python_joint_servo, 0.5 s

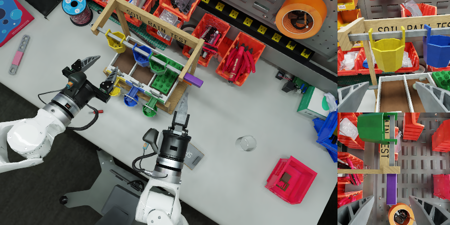R joints -21 -42 20 -111 -22 45 11, 638 -80 291, 97 24 0, -1 0 100, 44. L joints -43 -39 45 -112 -120 -3 41, 635 182 245, 94 -8 -33, -11 -99 -6, 57. Camera 488 -102 921, 16 8 -98, 47 -88 0
right.servo_j([-0.374, -0.725, 0.349, -1.946, -0.389, 0.782, 0.201])
right.gripper.move(0.044)
left.servo_j([-0.744, -0.686, 0.793, -1.959, -2.091, -0.046, 0.716])
left.gripper.move(0.057)

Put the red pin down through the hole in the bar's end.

right.servo_j([-0.394, -0.726, 0.377, -1.944, -0.412, 0.781, 0.223])
right.gripper.move(0.045)
left.servo_j([-0.889, -0.675, 0.887, -1.836, -2.074, 0.590, 0.289])
left.gripper.move(0.043)
